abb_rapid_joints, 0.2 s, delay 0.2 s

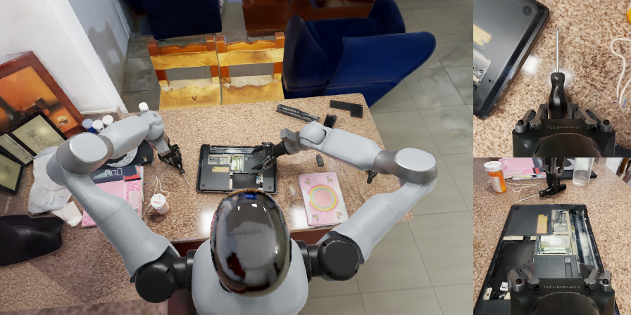R joints -150 -37 92 97 64 -10 -39, 476 -69 61, 9 74 -67, 99 -13 0, 79. L joints 123 56 -50 -86 -14 -35 36, 511 261 22, 0 -16 -99, -42 89 -14, 33. Camera -116 19 1139, 49 -2 -87, -8 -100 -2
T_ROB_R: MoveAbsJ [-149.8,-37.1,91.9,96.7,63.8,-9.9,-38.6], vmax, fine, tool0;
T_ROB_R: g_MoveTo 78.5;
T_ROB_L: MoveAbsJ [122.6,56.5,-49.8,-86.3,-13.6,-35.5,36.0], vmax, fine, tool0;
T_ROB_L: g_MoveTo 33.3;

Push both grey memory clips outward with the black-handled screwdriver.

T_ROB_R: g_MoveTo 78.0;
T_ROB_L: MoveAbsJ [123.1,56.0,-50.3,-86.1,-13.1,-35.2,36.4], vmax, fine, tool0;
T_ROB_L: g_MoveTo 48.7;
